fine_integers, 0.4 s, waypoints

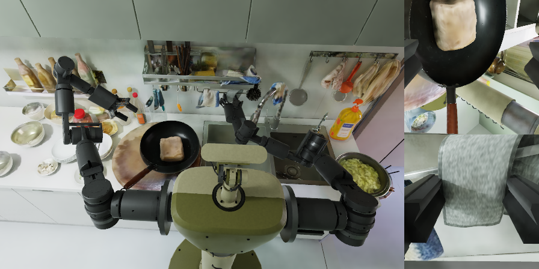R 701 -36 484, 98 13 -16, 9 -97 -23, 47. L 495 439 532, -2 -72 -69, -2 -69 72, 77. Camera -300 51 1392, 63 4 -78, 6 -100 -1
70051,-3552,48369,-22194,1210,-18689,4727,49454,43862,53206,23352,-304,-166,7664

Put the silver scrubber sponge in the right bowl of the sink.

70190,-3481,48555,-19017,536,-21851,4211,49468,43876,53122,23366,-331,-182,7722
